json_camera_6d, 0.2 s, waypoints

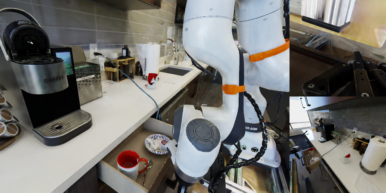R 139 332 521, 6 75 66, -37 63 -68, 0. Camera 590, 6 -91 -40
{"arm": {"position": [0.139, 0.332, 0.521], "rotation": [0.929, 0.204, -0.310, -0.366, 0.633, -0.682], "gripper": 0.000}}

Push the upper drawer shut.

{"arm": {"position": [0.140, 0.342, 0.519], "rotation": [0.928, 0.190, -0.320, -0.366, 0.623, -0.691], "gripper": 0.000}}
